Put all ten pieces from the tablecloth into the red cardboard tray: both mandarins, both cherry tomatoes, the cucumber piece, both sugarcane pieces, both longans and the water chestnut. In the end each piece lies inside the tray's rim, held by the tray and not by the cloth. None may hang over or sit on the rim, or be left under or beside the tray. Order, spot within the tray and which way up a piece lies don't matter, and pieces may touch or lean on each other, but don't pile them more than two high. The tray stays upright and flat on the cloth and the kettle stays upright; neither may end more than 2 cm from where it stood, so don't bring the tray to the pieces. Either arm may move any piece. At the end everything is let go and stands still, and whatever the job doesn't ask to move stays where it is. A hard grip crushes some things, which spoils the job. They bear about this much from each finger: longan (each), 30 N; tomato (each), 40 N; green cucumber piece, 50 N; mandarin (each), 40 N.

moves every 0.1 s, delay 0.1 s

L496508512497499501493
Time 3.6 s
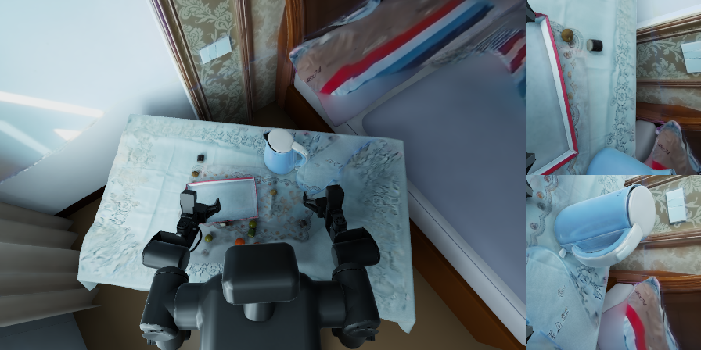C570 R554751328485555582598501517107e572748212 L445758322514561578599497485107e431749210

L493515524494498501493
L492516532493498501486
L493516532492498501486e490504551
L493516532491498501486
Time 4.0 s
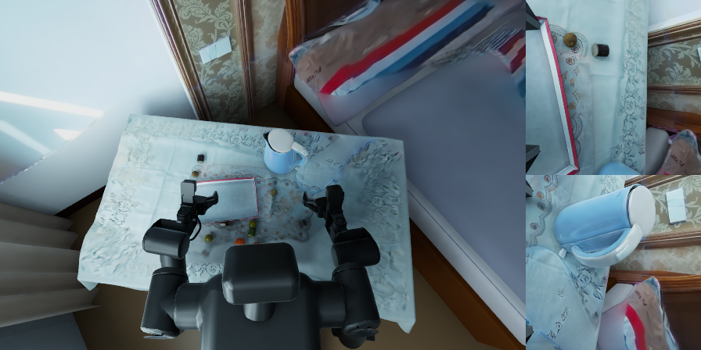C570 R554751328485555582598501517107e572748212 L443765330512568572599497487095e430752223

L485516533490497502486
L485517533489496503486
L487517533489497503486
L491517532489498501486
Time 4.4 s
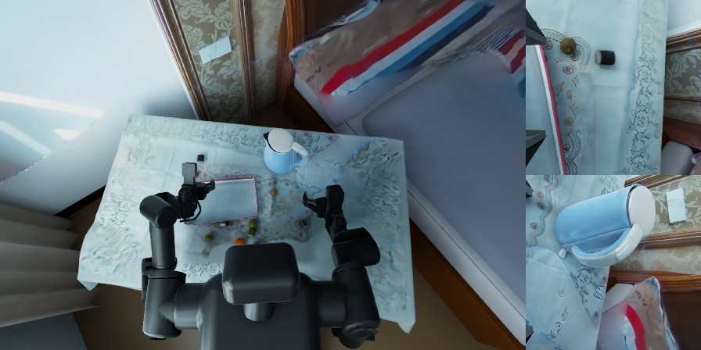C570 R554751328485555582598501517107e572748212 L438772342507579561600497492076e420749242

L491517531488497502486
L492517531488497502489
L492517531489498501494
L491517531489498501500e494474543
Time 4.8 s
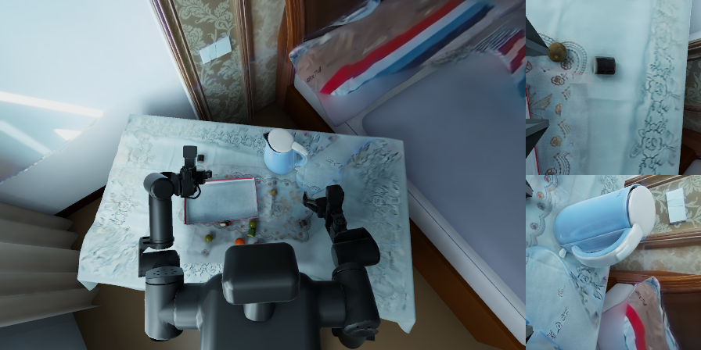C570 R554751328485555582598501517107e572748212 L434780354504588547600497497060e417742260

L491516530489498502500e493469543
L491515529490498502500
L493512525492498502500
L494509520494498501500
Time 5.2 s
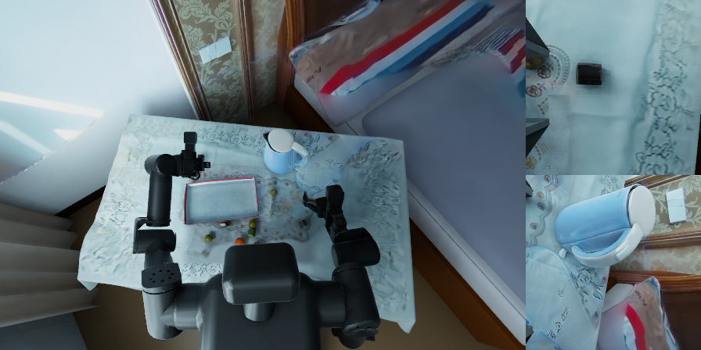C570 R554751328485555582598501517107e572748212 L430787365502594534600498500059e415732276

L496507516496499500500e496476521
L496506513497500501500e495478517
L493505510498500503500
L496504509498500501500
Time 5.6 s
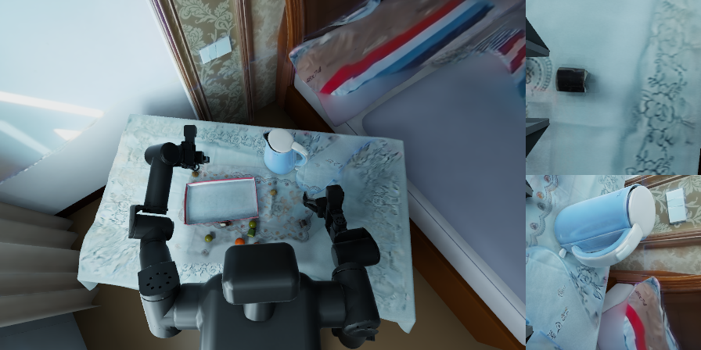C570 R554751328485555582598501517107e572748212 L428790371501596528600498501059e415723285

L498503507
L498502506499499501500
L499503506
L500503506498500500500e502486510
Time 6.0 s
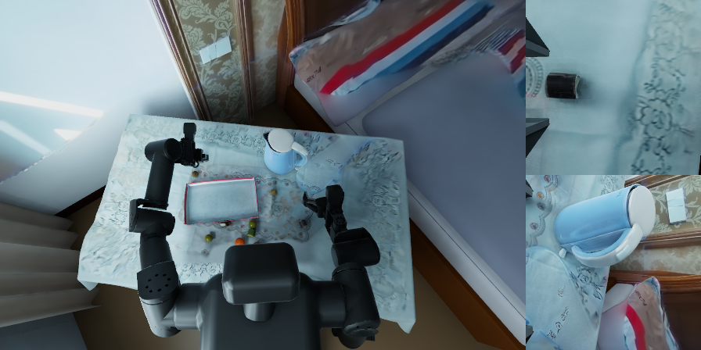C570 R554751328485555582598501517107e572748212 L427792374501596526600499502059e416719288

L498503506e502484511
L495500505
L497500501
hold
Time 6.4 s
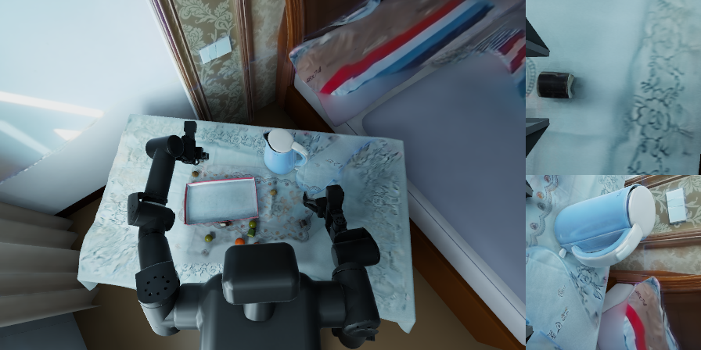C570 R554751328485555582598501517107e572748212 L427793375501597525600499502059e417715291

hold
L499508503
L499514504
L499515503
L499512503
